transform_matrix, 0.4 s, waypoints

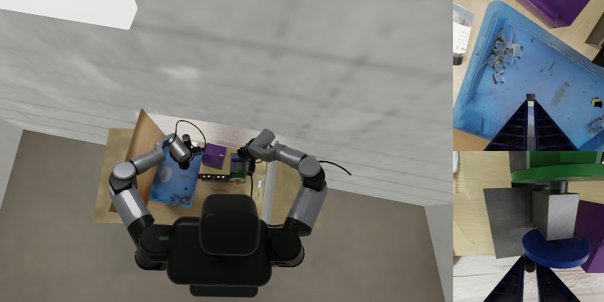R 433 -112 90, 0 17 -99, 2 99 17, 17. L 394 220 65, 0 0 -100, -93 -38 0, 10. Camera 66 -12 1362, 30 0 -95, 2 -100 1
right matrix: -1.000 0.016 -0.002 0.433 0.015 0.986 0.168 -0.112 0.004 0.168 -0.986 0.090; gripper: 0.017
left matrix: 0.375 -0.927 0.001 0.394 -0.927 -0.375 -0.001 0.220 0.001 -0.001 -1.000 0.065; gripper: 0.010

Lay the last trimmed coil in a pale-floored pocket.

right gripper: 0.000
left matrix: 0.739 -0.673 0.005 0.372 -0.673 -0.739 -0.002 0.150 0.006 -0.002 -1.000 0.085; gripper: 0.000
